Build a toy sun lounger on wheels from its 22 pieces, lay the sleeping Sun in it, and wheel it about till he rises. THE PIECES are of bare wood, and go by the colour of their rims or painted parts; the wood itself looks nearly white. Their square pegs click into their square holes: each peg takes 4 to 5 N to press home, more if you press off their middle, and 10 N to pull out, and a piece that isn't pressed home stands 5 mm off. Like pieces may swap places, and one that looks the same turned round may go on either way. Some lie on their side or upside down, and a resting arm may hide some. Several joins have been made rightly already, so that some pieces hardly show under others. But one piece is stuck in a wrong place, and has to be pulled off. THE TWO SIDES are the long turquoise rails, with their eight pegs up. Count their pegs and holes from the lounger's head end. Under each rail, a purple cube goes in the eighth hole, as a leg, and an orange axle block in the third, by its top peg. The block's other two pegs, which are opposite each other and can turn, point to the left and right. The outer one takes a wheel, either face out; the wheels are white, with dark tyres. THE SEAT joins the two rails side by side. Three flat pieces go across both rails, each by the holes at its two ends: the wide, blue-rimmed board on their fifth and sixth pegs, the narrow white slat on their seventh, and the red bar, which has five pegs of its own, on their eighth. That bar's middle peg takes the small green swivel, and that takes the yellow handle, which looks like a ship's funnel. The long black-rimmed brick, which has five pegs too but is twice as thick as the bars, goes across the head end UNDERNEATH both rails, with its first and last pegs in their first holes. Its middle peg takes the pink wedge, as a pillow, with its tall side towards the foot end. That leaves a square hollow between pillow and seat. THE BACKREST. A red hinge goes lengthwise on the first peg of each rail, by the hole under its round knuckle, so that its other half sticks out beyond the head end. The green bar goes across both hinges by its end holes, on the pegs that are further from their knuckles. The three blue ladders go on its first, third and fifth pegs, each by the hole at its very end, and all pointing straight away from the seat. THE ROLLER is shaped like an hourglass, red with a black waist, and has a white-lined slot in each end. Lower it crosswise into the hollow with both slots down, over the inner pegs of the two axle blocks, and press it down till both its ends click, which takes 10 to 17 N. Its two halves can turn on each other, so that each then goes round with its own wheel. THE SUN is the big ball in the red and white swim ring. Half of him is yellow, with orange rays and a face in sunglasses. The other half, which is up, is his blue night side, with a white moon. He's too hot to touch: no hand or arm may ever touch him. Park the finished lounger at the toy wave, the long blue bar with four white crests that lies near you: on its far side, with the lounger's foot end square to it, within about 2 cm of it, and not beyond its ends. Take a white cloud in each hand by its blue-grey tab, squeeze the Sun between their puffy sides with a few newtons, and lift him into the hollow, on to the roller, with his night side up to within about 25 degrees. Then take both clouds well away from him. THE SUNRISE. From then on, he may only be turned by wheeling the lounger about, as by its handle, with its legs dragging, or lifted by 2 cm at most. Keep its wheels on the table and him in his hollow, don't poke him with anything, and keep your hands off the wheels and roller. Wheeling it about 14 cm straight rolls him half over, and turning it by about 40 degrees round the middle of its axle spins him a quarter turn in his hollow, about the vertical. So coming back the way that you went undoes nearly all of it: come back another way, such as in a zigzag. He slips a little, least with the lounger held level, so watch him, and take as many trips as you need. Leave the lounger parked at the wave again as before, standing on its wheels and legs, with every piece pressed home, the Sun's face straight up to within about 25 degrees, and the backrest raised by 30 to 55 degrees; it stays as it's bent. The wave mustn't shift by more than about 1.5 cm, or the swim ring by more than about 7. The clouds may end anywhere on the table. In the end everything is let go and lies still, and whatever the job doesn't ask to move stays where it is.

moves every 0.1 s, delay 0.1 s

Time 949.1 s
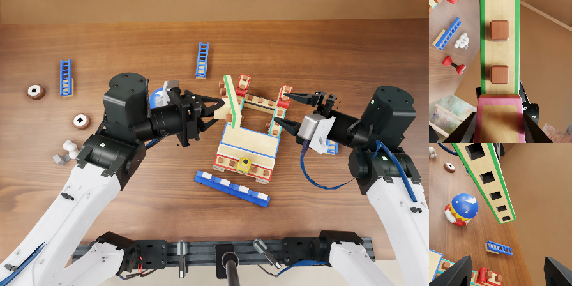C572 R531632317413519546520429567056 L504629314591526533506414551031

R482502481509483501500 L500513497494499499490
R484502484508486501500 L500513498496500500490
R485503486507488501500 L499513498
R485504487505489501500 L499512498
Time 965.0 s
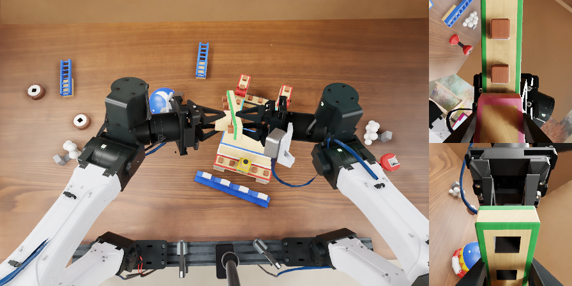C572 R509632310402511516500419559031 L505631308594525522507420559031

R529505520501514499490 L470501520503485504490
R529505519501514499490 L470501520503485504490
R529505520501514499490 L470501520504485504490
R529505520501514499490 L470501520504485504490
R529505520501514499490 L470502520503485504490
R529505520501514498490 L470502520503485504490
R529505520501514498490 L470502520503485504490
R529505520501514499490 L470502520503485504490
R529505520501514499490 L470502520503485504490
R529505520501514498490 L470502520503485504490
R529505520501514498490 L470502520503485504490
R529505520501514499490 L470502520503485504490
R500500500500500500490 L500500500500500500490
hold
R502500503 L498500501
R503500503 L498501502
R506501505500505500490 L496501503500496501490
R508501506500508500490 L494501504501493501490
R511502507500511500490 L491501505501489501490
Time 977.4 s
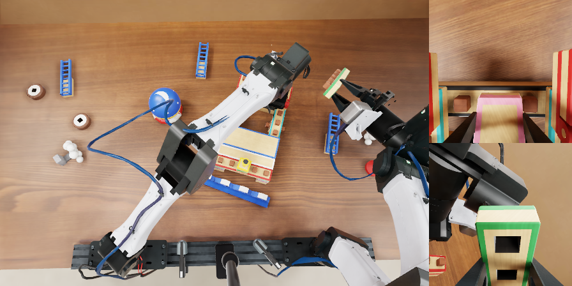C572 R564632330440512579541420543031 L536683349508594533595502470030

L497504499
L500503499
hold
hold
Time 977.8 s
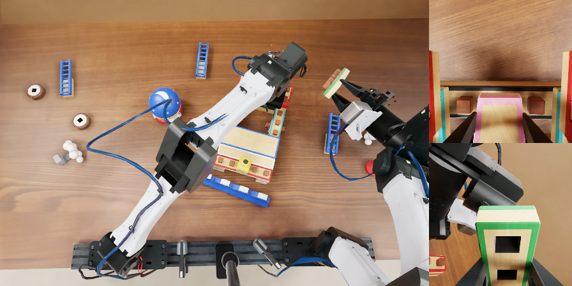C572 R564632330440512579541420543031 L535684349508595531596501471030

hold
L500501500
L500500501
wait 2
L502497502
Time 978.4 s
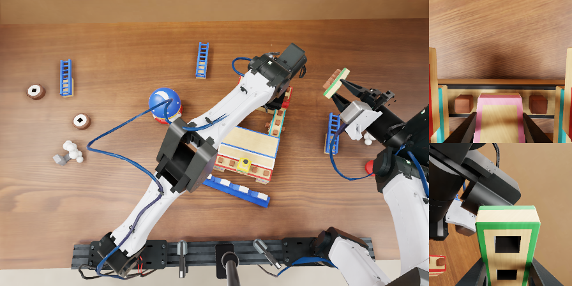C572 R564632330440512579541420543031 L535685348507595530596502471030

L502496503
L502497502
L501497502
L500498501
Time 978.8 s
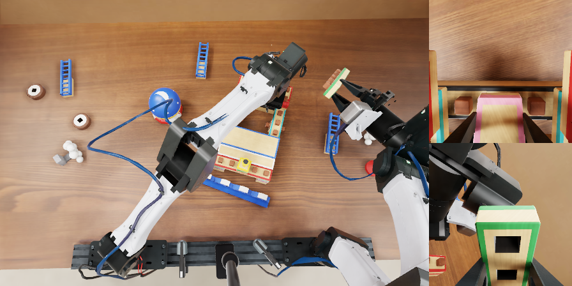C572 R564632330440512579541420543031 L535685349508595531596502471030

L500498501
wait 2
L500498501
L499497502
L499498502
hold
L498501500
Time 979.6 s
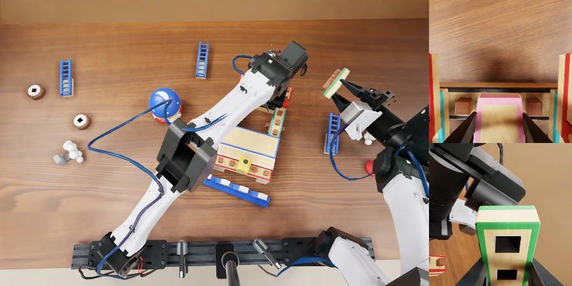C572 R564632330440512579541420543031 L535684349509594532596501471030

L498501500
L498501500
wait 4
L500502500
L499503500
L499503499
L499503499
L499503499
L499503499
L499503499
L499503499
L499502499
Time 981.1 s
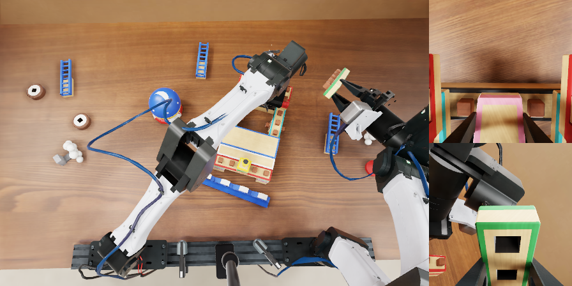C572 R564632330440512579541420543031 L535684349508595531596501471031

hold
hold
hold
hold
